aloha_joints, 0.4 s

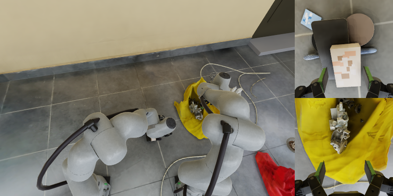R joints -17 8 -1 -123 0 131 -43, 527 -485 176, 0 0 -100, 42 -91 0, 82. L joints -54 21 1 -128 26 141 -83, 348 -86 46, 19 23 -95, 16 -97 -20, 74. Camera -128 4 1224, 57 -3 -82, -1 -100 3
[-0.939, 0.360, 0.010, -2.236, 0.459, 2.469, -1.443, 0.85, -0.297, 0.142, -0.026, -2.152, -0.001, 2.293, -0.748, 0.94]

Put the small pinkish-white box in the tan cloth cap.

[-0.936, 0.379, 0.018, -2.232, 0.472, 2.494, -1.451, 0.85, -0.297, 0.142, -0.026, -2.152, -0.001, 2.293, -0.748, 0.95]
